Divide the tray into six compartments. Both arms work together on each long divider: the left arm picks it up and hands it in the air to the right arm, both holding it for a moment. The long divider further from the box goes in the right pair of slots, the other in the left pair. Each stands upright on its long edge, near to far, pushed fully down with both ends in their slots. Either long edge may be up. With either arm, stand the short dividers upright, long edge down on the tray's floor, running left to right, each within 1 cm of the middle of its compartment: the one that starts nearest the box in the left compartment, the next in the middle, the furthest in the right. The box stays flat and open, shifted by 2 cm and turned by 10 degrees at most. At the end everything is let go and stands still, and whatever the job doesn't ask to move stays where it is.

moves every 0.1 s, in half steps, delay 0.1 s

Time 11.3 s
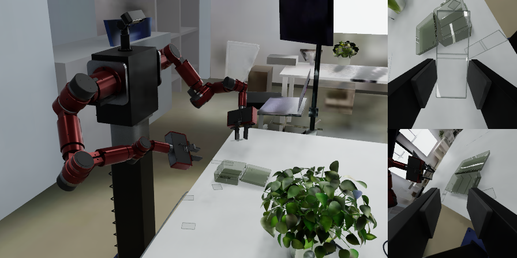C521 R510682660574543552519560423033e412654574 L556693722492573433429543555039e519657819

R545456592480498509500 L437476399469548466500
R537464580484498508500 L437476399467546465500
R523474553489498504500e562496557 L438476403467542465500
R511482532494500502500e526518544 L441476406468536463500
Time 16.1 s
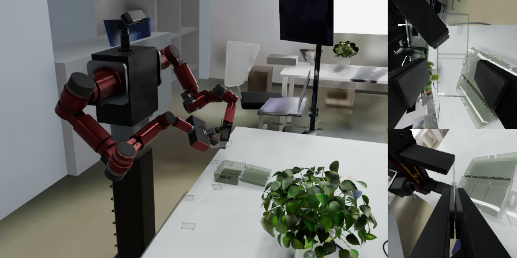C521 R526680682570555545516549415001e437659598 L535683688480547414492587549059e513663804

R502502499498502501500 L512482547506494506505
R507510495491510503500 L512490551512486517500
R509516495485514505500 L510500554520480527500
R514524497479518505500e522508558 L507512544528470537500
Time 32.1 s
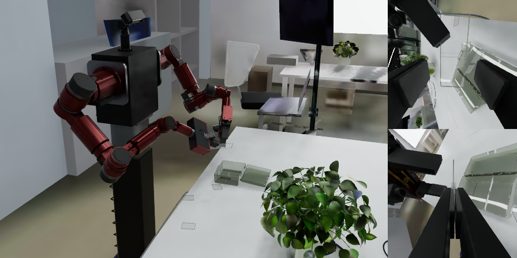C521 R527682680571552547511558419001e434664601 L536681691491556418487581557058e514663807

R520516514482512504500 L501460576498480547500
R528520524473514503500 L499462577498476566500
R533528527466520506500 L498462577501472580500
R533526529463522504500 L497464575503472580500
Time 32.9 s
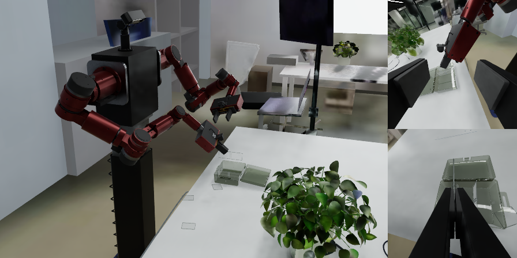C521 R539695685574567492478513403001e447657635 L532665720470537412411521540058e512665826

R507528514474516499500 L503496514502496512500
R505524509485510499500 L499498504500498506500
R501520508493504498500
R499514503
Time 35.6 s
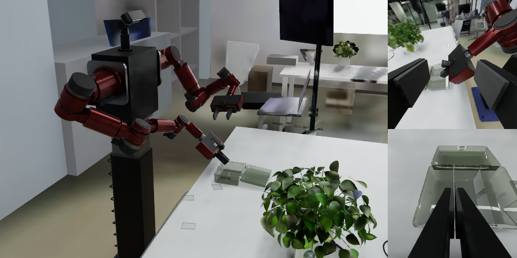C521 R540707688572565476470499405001e445654654 L533664722469536412409515538058e511665828

hold
hold
R500504500500500500506
R500508500
R500514500
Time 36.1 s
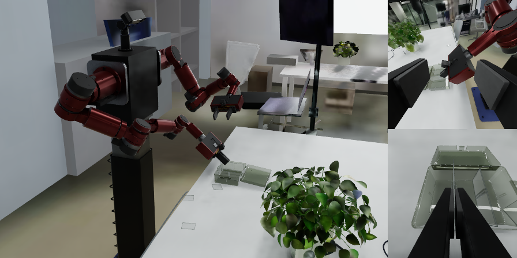C521 R540708687572565476469499405001e445654654 L533664722469536412409515538058e511665828

R500518500
R500518500
R501516502
R499510503
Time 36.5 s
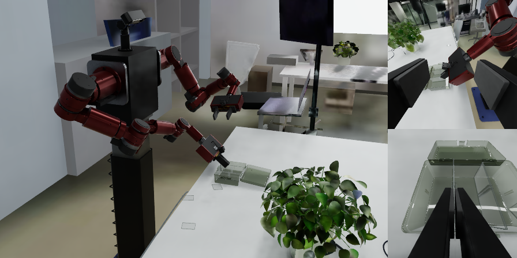C521 R541712687572565476469499405001e444655655 L533664722469536412409515538058e511665828

R498504501
R500502500502500499514
R500502500502500499513
R500502500
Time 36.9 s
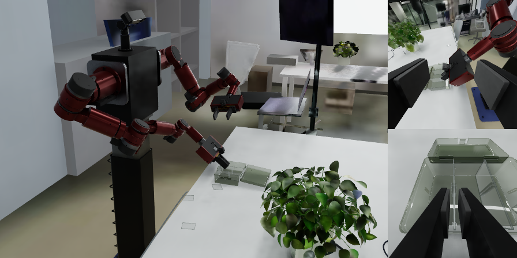C521 R540712687573565477469500405015e443655656 L533664722469536412409515538058e511665828

hold
hold
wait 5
R496492501
R494486502
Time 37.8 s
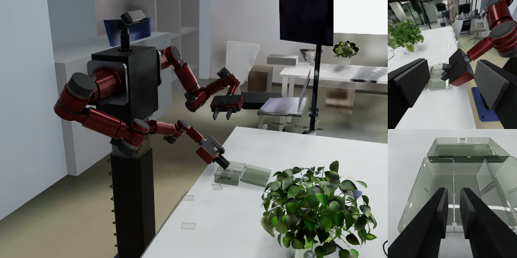C521 R540712687573565477469500405014e443655655 L533664722469536412409515538058e511665828

R492476501
R487466498
R481464483501494502540
R475464471501490502540
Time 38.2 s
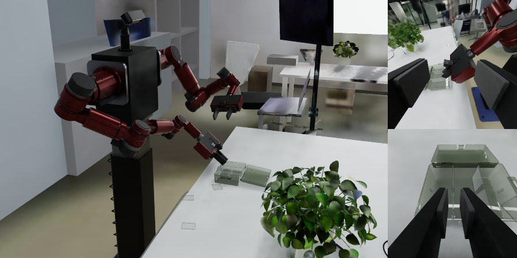C521 R537706687573565478471500404022e445656649 L533664722469536412409515538058e511665828

R468474446501486504524
R464486422499480504500
R464500404501472504500
R464514392501470504500
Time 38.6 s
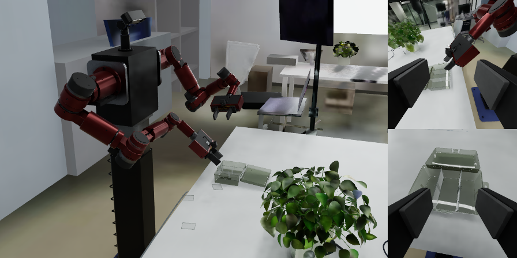C521 R530701676574567489485500401055e443661626 L533664722469536412409515538058e511665828

R472528389499470503500e433526363
R479538399498468501500e423516379
R489544419500474500500
R496542434499480498500
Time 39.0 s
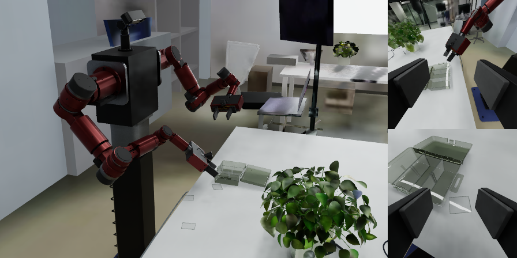C521 R525707657574567508511500401055e432665599 L533664722469536412409515538058e511665828

R499522462497490499500
R498508482
hold
hold
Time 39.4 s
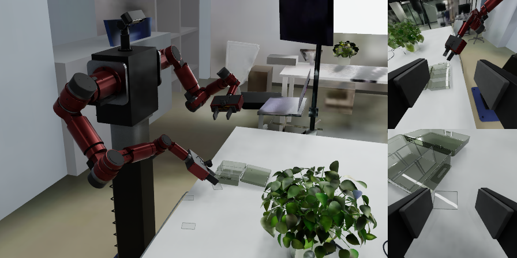C521 R525711650573567513518499402055e427664591 L533664722469536412409515538058e511665828

hold
R504502499500500500460
R508502499500500500460
R515504499500500500462
R521506499500500500480
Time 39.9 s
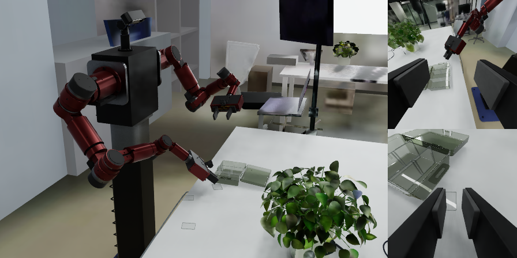C521 R526711650573567512517499402012e427664592 L533664722469536412409515538058e511665828

R527508497
R531510498
R531512498
R530512500
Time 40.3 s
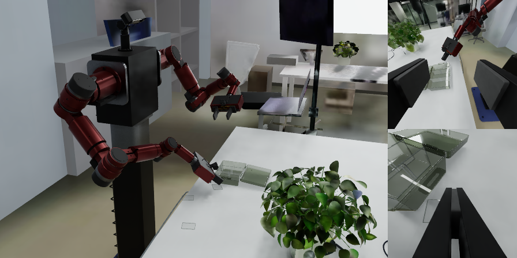C521 R532714649573567512517499402000e430663594 L533664722469536412409515538058e511665828

R524514502
R519518506
R513518508
R508518510
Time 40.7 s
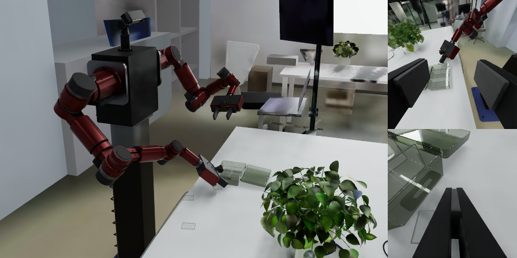C521 R537717650573567512517499402000e433663597 L533664722469536412409515538058e511665828

R505514509
R503510508
R498504505
R495502504
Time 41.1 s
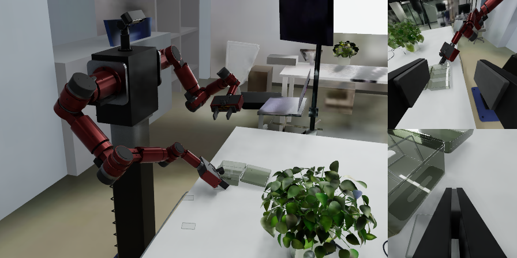C521 R537720651573567512517499402000e433664599 L533664722469536412409515538058e511665828

R487502505
R479500507
R473500507
R467502508
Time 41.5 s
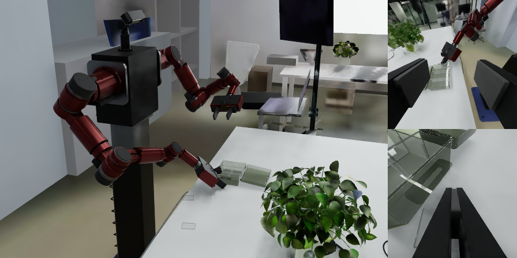C521 R534720653573567512518499402000e431665599 L533664722469536412409515538058e511665828

R464502506e470520498
R463502504e469520496
R465504502
R469502496
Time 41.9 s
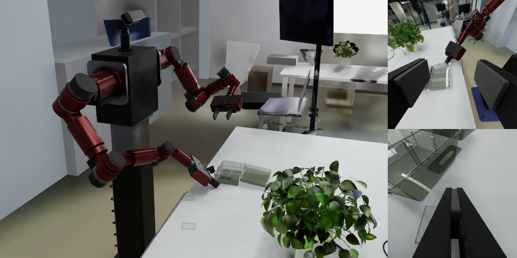C521 R527720654573567513518499402000e426668598 L533664722469536412409515538058e511665828

R478496497
R484492497
R490486495506506506540
R495484493513512512540
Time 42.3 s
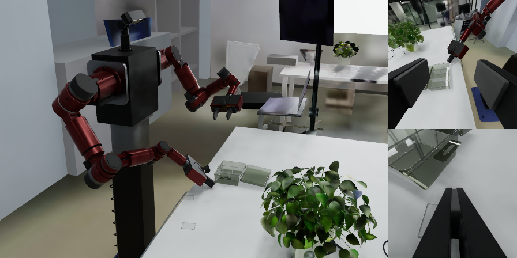C521 R522719653572569512515502401013e424669596 L533664722469536412409515538058e511665828

R495480491521524522540
R490482489528536532525
R487484492532546537509
R484488491532556544500
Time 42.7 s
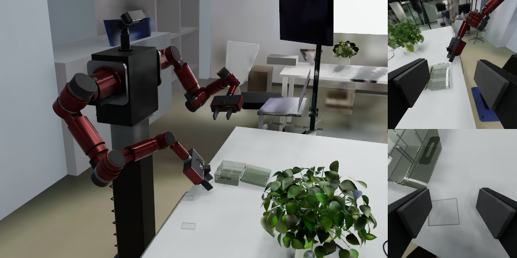C521 R518717649556582509485521403059e429667599 L533664722469536412409515538058e511665828

R487486500529560541500e541496556
R491486505526564538500e542496564
R489488517521568537500
R493486515515570537500
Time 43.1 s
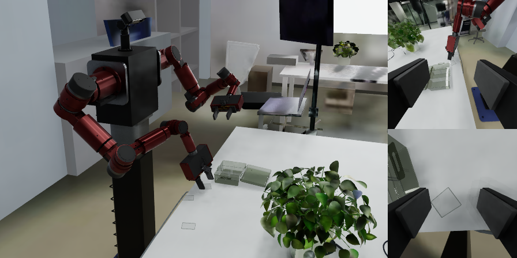C521 R515715648531595504432525430059e438663610 L533664722469536412409515538058e511665828

R499486526511572532500
R501486532504574530500
R501486534500566525500e539462588
R504488528498556518500e530462580
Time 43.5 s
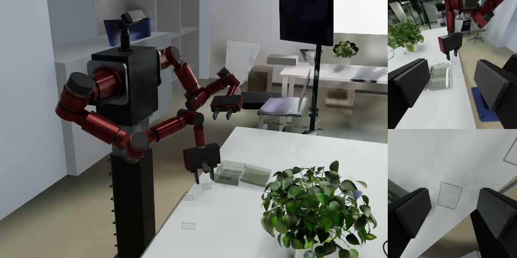C521 R514713652508600497402507480059e448656625 L533664722469536412409515538058e511665828

R500492530498538513500
R502492518498524507500
R503494508499510503500
R501498504
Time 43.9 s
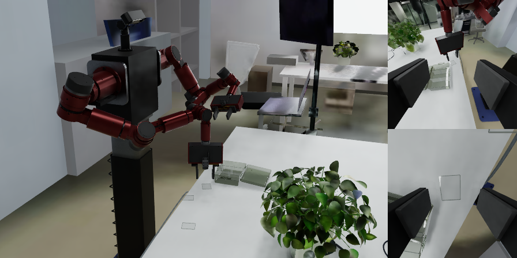C521 R514712656500600495400500500059e452651634 L533664722469536412409515538058e511665828

hold
hold
hold
hold
R502508499500498500490
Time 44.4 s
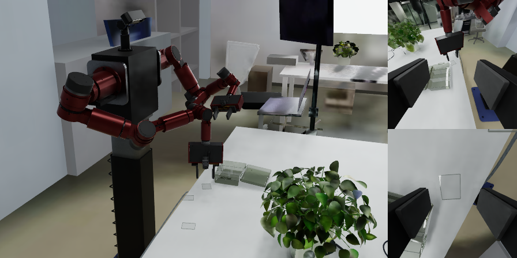C521 R514712656500600495400500500059e452650635 L533664722469536412409515538058e511665828

R502514499502496499490
R504526499502494499500
R506536498503494501500
R504538499501494502500
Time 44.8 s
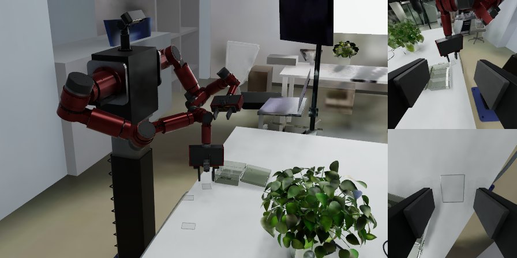C521 R515717656500600497400500496050e452651636 L533664722469536412409515538058e511665828

R502536499500494500500
R500524500
R499514498
R500506500
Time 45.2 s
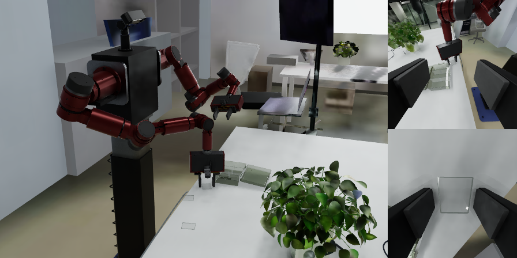C521 R516723656501600497400500493050e452651637 L533664722469536412409515538058e511665828

hold
hold
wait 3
R498500501500500500495
R500500500500500500495
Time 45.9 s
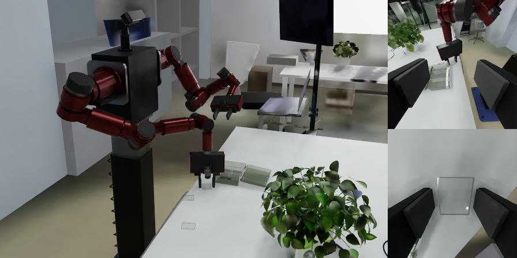C521 R515723656501600497400500493047e452651637 L533664722469536412409515538058e511665828

R500502500500500500495
R500500500500500500495
R499500498500502500495
R500500500500500500495
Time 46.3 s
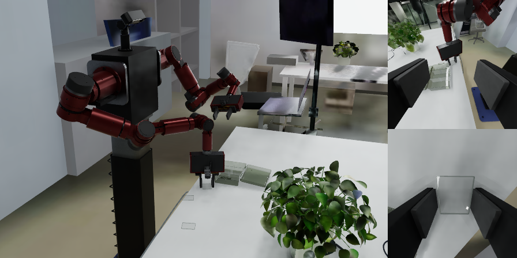C521 R516723656501600497400500493041e452651637 L533664722469536412409515538058e511665828

R500500500500500500495
R500500500500500500495
R500500500500500500495
R499494498500500500509 L501500496504500505500
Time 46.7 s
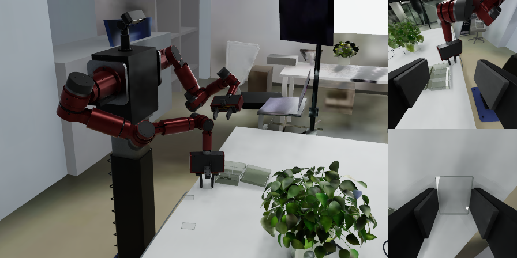C521 R516723656501600497400500493039e452651637 L533664722469536412409515538058e512665827

R499488496 L500498489507502513500
R499478498504508499500 L499494473512502523500
R500470500509514497500 L498492458518500534500
R500464506518526496500 L493494445517500536500
